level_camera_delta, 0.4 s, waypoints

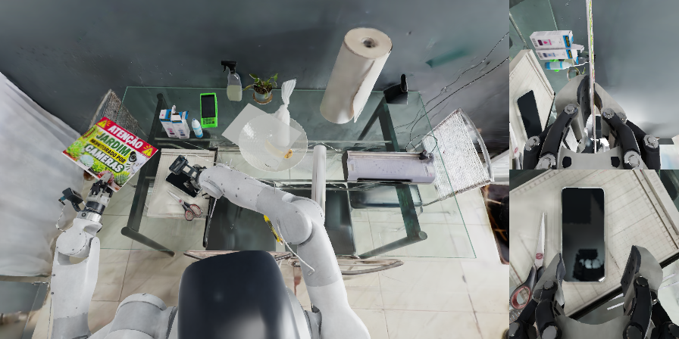R -259 954 438, -57 72 39, 53 -4 85, 71. L -518 820 387, 12 2 99, 1 -100 2, 2. Camera 1069, 0 90 45, 100 0 0

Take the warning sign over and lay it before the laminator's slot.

R539453497488537532499 L553495514500514500498
